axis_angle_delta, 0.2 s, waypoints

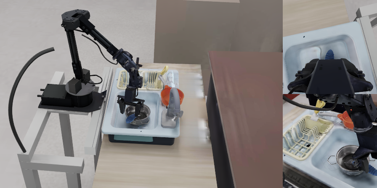R 210 -136 108, -8 -35 -93, -97 23 0, 43. Camera 318 -1050 934, -6 78 -63, 100 7 0

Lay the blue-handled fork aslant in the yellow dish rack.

position: 0.0 0.1 0.3; rotation: -0.31 0.95 0.01 0.2; gripper: 4.4
